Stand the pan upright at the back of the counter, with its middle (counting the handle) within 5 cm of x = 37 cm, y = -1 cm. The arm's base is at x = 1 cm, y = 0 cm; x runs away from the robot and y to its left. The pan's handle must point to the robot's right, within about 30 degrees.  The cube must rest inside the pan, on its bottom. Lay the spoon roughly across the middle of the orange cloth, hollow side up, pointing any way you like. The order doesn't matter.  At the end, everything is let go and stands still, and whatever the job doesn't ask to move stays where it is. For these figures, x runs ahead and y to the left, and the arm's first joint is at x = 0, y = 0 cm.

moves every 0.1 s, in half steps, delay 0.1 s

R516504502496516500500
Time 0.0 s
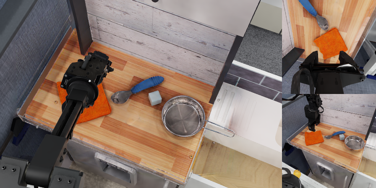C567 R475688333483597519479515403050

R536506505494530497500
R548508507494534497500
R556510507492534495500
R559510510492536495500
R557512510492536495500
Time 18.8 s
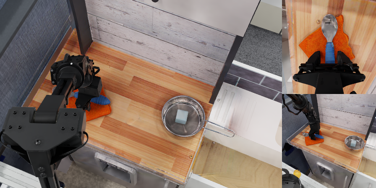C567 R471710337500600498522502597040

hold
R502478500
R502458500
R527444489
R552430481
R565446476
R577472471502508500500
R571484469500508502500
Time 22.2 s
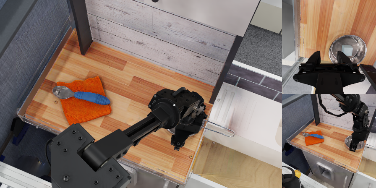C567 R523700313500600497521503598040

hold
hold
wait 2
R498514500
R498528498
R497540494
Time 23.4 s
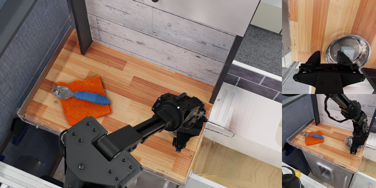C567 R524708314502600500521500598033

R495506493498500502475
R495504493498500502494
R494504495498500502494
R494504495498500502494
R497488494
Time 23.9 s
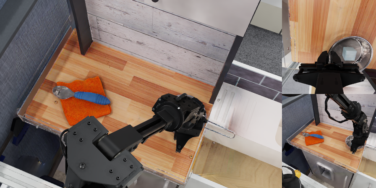C567 R524708314502600500521500598007

R496472496
R498454498
R500442500
R504456504
R505478507
R505488507
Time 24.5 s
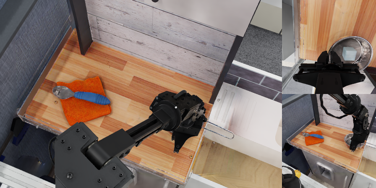C567 R522702312499600497521504598007

R506488505
R506488505
R505488507
R504490504
R502494502
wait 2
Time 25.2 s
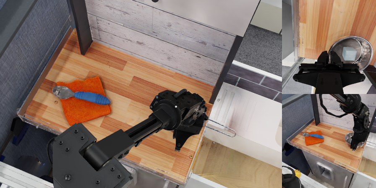C567 R523701312500600498521502598007

hold
R487496513
R471492525500502500494
R454494540
R443496551
R452500542
R452502540500498500494
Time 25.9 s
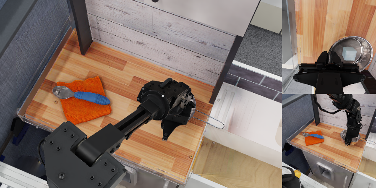C567 R514700320500600498523502597007

R446502543
R452502540
R448510541
R450516541498500500494
R455518534
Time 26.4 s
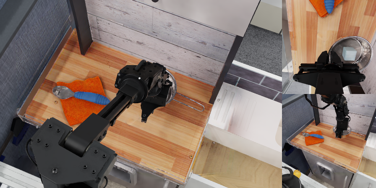C567 R505699329501600500526500597007

R463526525
R474530518498500500494
R479528514
R485524515
R489518511
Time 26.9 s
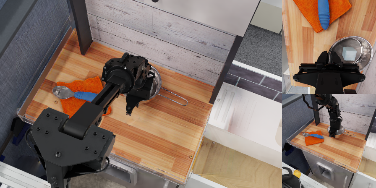C567 R498704333499600497525503597007

R493518505
R496520504
R498522502
R496522502
R494524499
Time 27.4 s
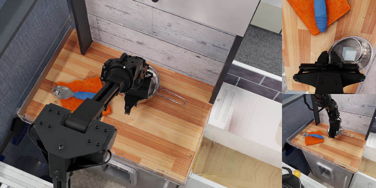C567 R497707334499600498525502597007

R496518500
R494514497
R494510497
R496510498
R496510498
R494510497
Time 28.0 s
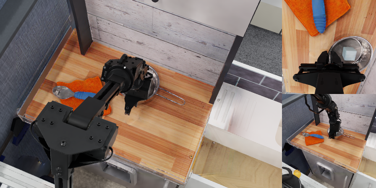C567 R497708335500600499526501597007

R496508498
R498506498
R498504498
R498504498
hold
R500502498498500500522
R500502500500500500522
R498500500500502500516
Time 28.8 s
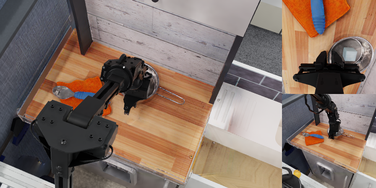C567 R497709335500600498525502597025

hold
hold
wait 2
R500478498
R500458498
R500438498
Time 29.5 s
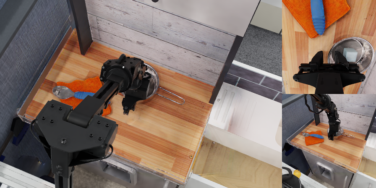C567 R496708335500600498526502596028

R500424500
R498434498
R497446494
R498468496
R498486500
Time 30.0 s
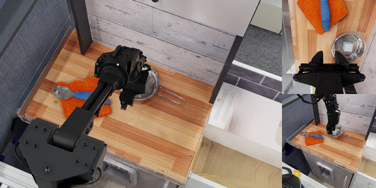C567 R496695333500600498527502596028

R500496500
R500496500
R498494500
R498496500
hold
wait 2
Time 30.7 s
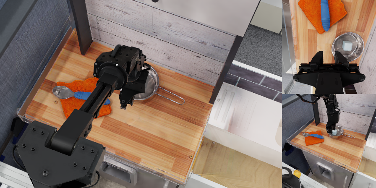C567 R496694333500600498527502596028

hold
hold
hold
hold
hold
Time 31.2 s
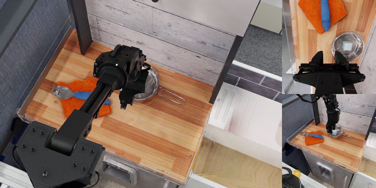C567 R496694333500600498527502596028

hold
hold
hold
hold
hold
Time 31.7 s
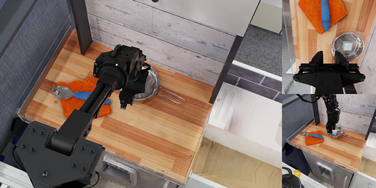C567 R496694333500600498527502596028

done
